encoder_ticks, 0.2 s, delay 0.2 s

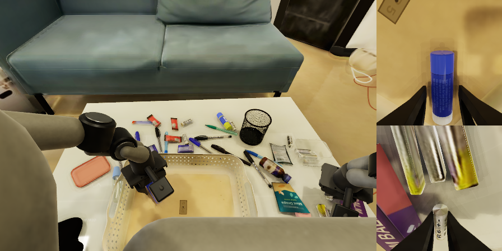R joints -42 101 -75 -131 -59 -16 -46, 289 -343 15, 10 -17 -98, 50 86 -10, 14. L joints -66 70 -93 -121 -23 -6 -56, 301 160 22, -15 -11 -98, -61 79 0, 35. Torso joints 200. Base. Camera 65 61 521, 69 -1 -72, 0 -100 1
1568,3197,1198,562,1377,1869,1526,14,1299,2839,991,667,1788,1976,1407,35,200,0,0,2048

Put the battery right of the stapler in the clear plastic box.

1529,3242,1200,515,1433,1849,1499,0,1256,2860,1016,652,1840,1941,1361,40,200,0,0,2048
